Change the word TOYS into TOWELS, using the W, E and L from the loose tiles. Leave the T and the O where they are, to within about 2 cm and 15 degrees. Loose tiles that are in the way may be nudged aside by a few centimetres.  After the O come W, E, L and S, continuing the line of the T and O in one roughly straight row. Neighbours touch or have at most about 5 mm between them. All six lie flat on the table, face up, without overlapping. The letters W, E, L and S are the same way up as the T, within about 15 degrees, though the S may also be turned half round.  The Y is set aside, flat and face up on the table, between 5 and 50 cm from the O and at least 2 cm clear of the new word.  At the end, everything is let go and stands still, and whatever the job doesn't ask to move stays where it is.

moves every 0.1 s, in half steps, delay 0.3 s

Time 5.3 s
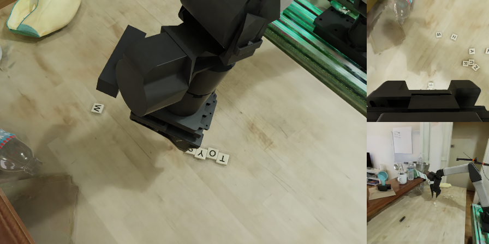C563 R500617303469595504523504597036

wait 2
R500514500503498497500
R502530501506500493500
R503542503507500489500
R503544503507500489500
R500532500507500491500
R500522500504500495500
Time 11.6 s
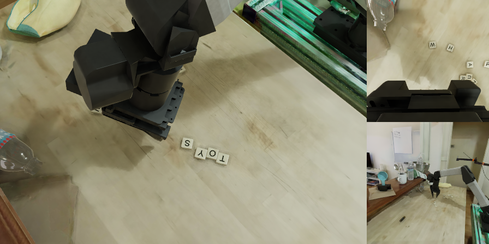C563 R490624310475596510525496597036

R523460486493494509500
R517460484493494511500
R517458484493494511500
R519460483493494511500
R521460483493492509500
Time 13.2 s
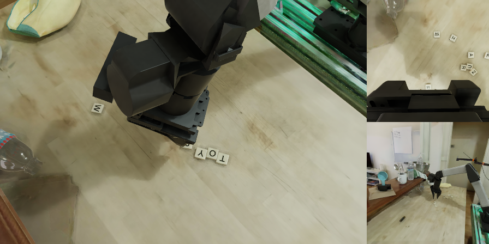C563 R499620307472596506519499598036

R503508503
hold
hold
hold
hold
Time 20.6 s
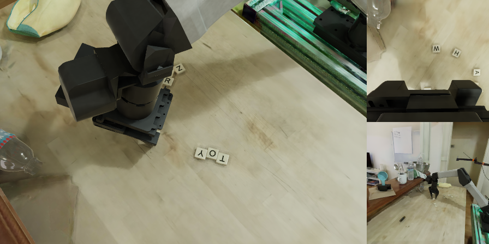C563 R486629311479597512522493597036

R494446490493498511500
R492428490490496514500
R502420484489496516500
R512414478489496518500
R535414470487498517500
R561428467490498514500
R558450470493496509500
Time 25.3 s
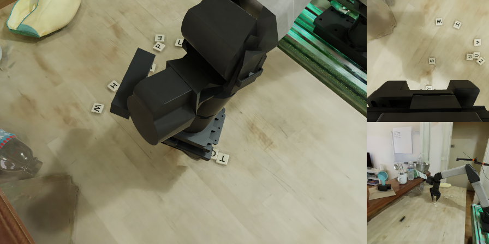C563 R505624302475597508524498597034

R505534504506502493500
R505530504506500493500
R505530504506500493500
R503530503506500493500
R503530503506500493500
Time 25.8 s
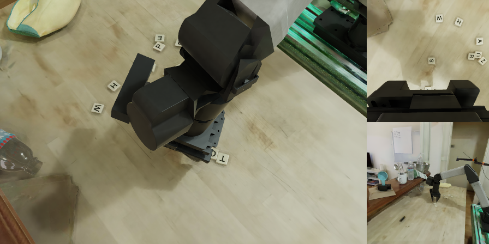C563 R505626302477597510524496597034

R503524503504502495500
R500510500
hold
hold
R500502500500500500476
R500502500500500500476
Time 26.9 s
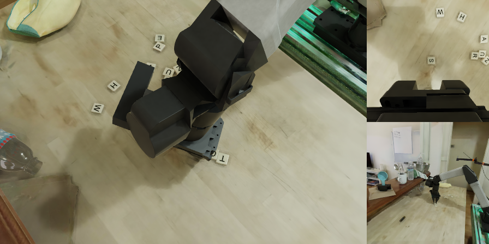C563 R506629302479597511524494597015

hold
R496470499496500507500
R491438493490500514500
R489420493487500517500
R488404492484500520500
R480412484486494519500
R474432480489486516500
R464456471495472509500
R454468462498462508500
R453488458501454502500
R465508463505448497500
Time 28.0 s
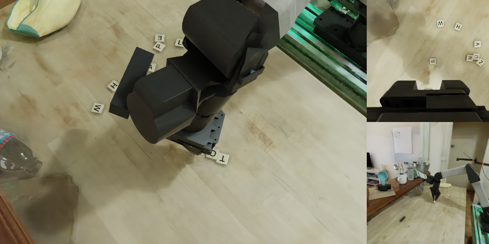C563 R504622301473596507521499598015

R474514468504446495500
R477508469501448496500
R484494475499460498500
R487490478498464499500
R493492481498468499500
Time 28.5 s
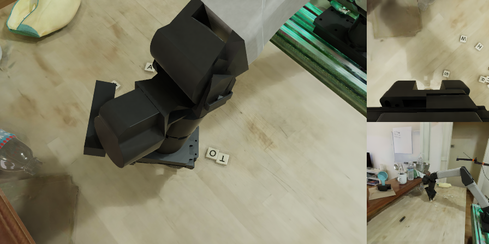C563 R496625296473596503495495600015

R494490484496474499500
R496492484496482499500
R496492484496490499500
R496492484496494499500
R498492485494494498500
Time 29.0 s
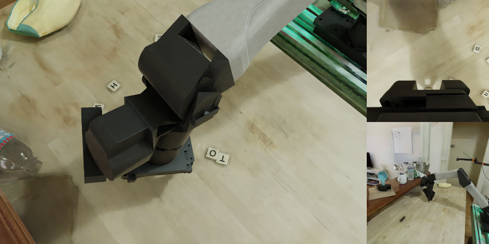C563 R494628295475597502476492597015

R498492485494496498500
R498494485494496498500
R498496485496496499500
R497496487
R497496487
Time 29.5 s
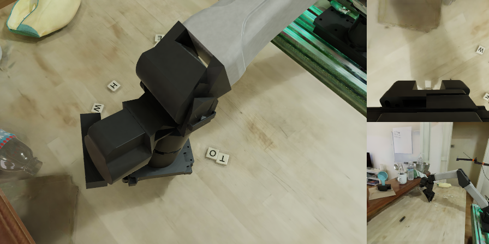C563 R494629295476597502474492596015

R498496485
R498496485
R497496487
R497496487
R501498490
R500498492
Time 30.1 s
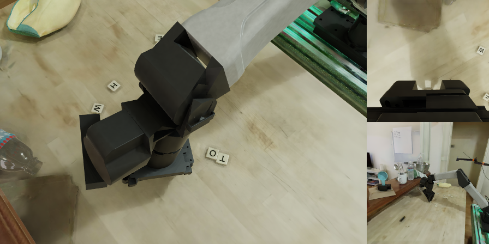C563 R494629295476597502473492596015

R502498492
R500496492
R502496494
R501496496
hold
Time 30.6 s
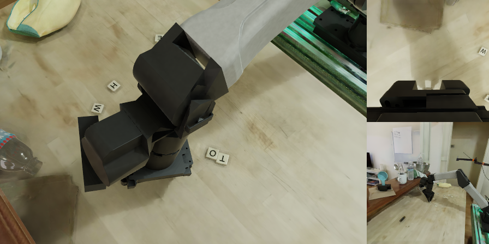C563 R494629294476597501473493596015

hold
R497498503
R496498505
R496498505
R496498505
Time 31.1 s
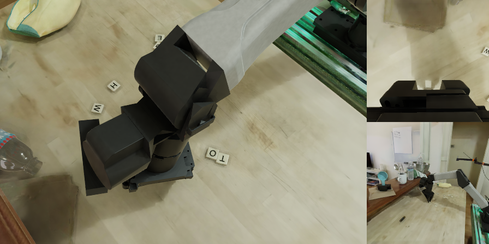C563 R494629293477597499472494596015

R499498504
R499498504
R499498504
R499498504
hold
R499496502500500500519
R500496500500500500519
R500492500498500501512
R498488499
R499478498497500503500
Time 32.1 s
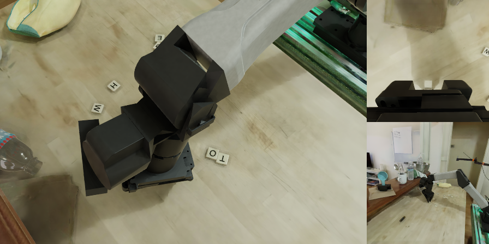C563 R494629293476597500472494596037

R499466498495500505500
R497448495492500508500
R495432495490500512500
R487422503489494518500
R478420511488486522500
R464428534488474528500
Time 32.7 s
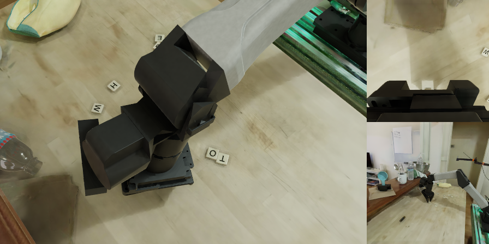C563 R494629293476597499472494596033

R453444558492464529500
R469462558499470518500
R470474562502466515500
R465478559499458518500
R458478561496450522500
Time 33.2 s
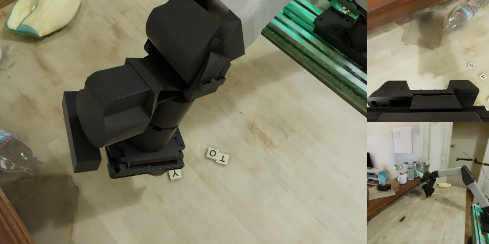C563 R486620296461592488463497593033

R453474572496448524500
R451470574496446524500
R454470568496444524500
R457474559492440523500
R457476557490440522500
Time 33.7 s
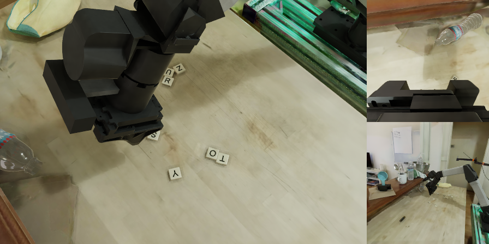C563 R476620309455586477444493583033

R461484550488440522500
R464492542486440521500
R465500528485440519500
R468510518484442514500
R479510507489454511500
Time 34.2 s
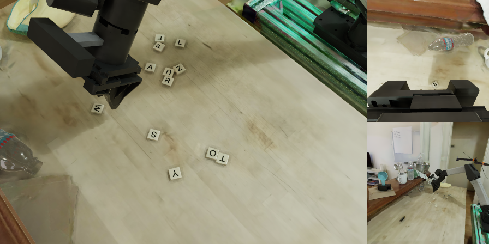C563 R465619323455579458423490563033

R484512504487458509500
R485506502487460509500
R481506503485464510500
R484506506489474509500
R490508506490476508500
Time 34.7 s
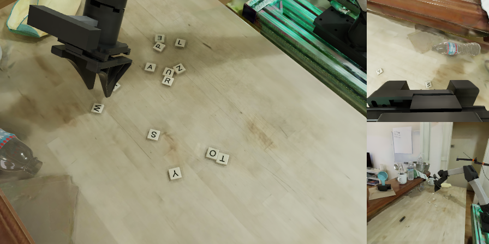C563 R461621328466573441409491541033

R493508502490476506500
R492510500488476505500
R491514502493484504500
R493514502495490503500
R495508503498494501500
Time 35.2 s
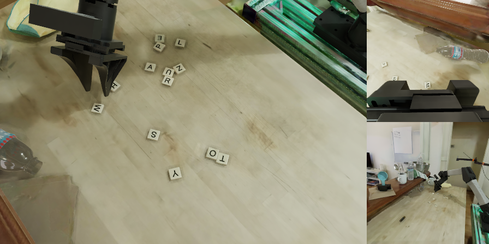C563 R459623329475568431404492527033

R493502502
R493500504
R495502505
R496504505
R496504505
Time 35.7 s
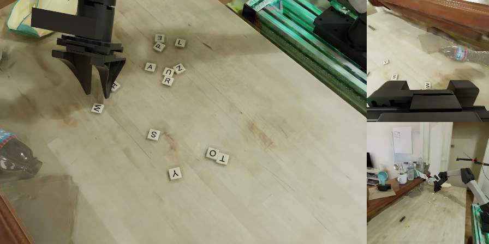C563 R459625329478566428403492522033

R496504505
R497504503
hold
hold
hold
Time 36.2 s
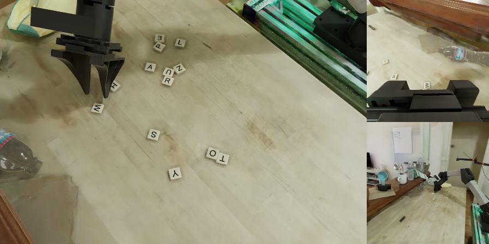C563 R458625329479566428403492521033

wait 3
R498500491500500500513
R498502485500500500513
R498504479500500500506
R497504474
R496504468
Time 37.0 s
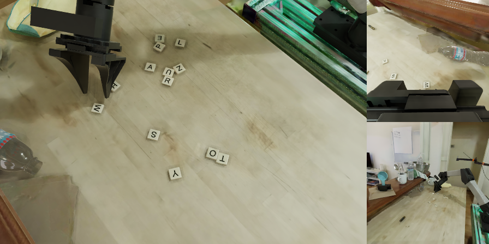C563 R458625329478566428403491521044

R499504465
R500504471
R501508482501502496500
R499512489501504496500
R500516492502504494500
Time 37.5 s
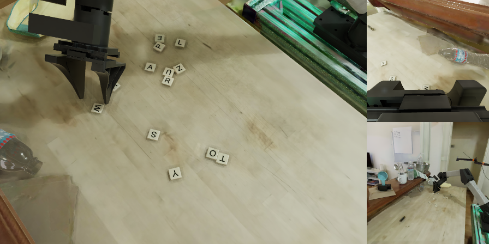C563 R458626326479565427403491521045

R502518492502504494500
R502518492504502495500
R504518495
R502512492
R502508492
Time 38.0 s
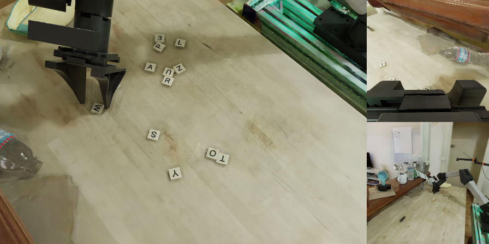C563 R458628325479565427403493521045

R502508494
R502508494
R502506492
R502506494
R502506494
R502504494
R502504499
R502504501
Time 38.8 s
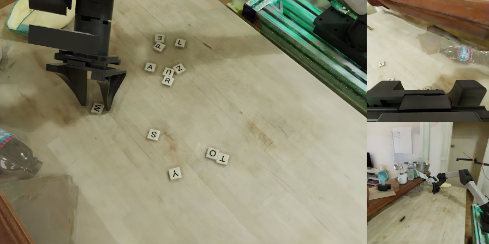C563 R458629325480566428403494521045

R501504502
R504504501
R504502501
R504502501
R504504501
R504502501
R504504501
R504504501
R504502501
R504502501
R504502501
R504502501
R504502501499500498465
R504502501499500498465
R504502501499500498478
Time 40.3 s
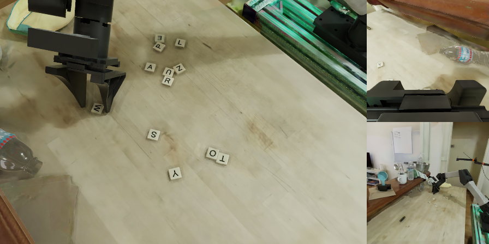C563 R457629324479567428403493522045

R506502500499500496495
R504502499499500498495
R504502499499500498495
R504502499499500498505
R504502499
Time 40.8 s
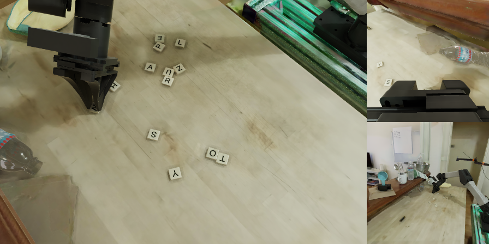C563 R457629324479566428403493522015

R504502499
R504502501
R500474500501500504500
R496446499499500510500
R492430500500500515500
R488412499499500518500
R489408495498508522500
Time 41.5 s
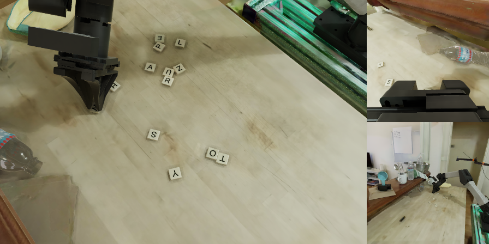C563 R458629324480566427403494522015

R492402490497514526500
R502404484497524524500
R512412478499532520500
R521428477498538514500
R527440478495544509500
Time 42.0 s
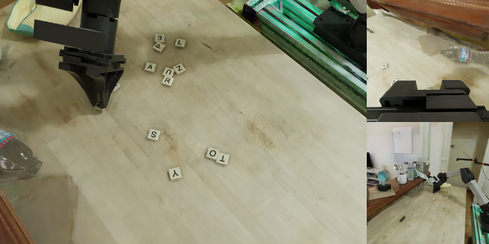C563 R460626324476565428404493526015

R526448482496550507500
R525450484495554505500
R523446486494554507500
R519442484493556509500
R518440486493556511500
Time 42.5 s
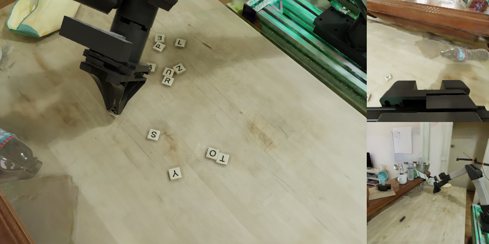C563 R470624319456563436414490549015

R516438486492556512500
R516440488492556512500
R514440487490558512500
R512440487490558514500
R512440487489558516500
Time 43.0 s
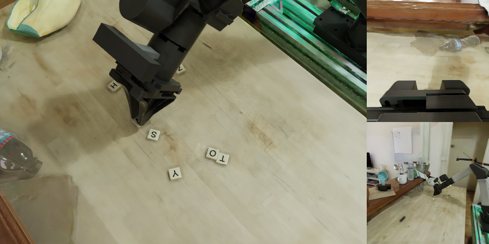C563 R480624315442564449430492571015

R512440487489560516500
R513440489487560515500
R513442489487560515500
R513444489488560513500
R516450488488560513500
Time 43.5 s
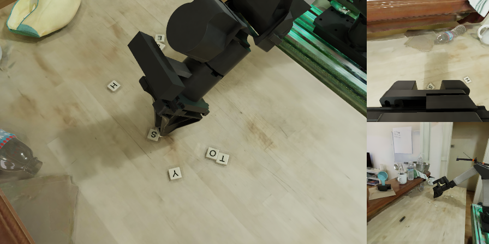C563 R490624310431565469454494589015

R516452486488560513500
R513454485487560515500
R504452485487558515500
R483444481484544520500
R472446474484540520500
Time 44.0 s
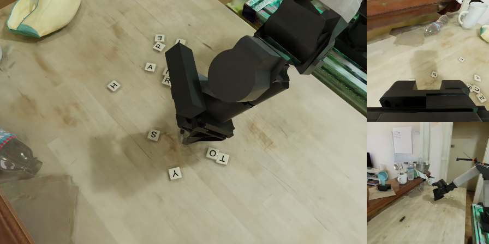C563 R501627308427568493484492598015

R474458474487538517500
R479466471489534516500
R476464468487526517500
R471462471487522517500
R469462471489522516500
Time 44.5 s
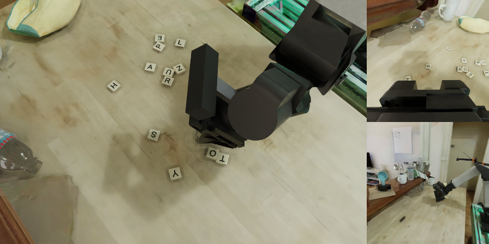C563 R506627308429569513509490599015

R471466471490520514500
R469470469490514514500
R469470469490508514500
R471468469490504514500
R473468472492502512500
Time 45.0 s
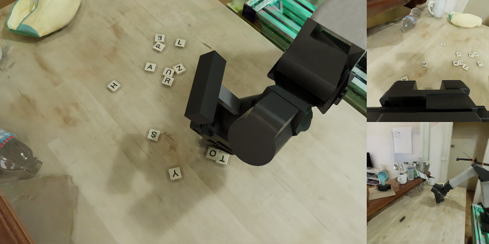C563 R507629308431568524523489597015

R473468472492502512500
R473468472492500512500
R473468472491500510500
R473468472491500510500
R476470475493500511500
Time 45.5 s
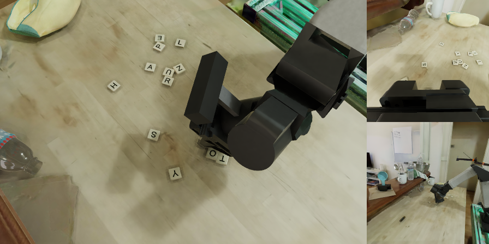C563 R507629308431568525525489596015

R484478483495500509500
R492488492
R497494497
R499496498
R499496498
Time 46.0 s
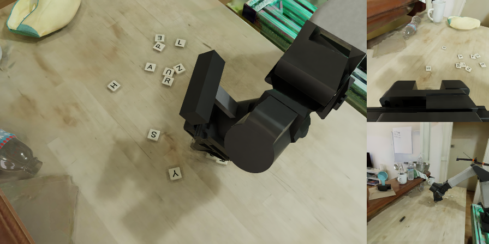C563 R504626305428565524526493596015

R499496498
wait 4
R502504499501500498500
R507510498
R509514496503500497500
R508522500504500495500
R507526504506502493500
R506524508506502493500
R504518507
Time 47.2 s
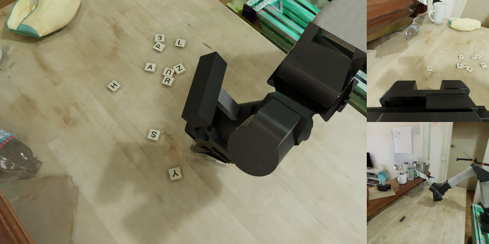C563 R504626303427565523525494597015

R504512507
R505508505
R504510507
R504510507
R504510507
